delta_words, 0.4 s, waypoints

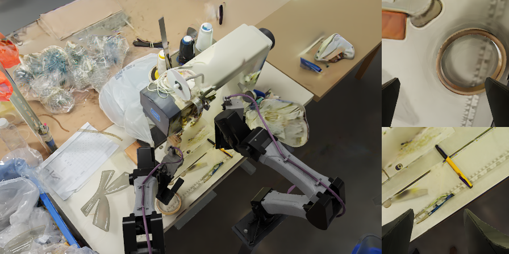R 116 1042 641, -16 67 72, 99 8 15, 50. L -107 1189 513, 28 89 37, 78 1 -62, 86. Camera 1255, 0 84 55, 100 0 0

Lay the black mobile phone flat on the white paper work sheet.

R left 17 down 87 near 22 tipnear 6 cw 32 tipleft 2 close 1 L left 68 up 13 away 136 tipaway 21 cw 3 tipright 15 open 1
